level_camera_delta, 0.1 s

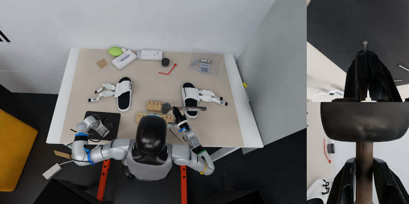R 141 899 447, -44 -13 89, 6 -99 -11, 20. L -297 985 371, 8 96 25, -70 23 -68, 1. Camera 1037, 2 88 48, 100 -2 0

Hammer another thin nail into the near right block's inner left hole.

R498502500499500500480 L571467510497483461499
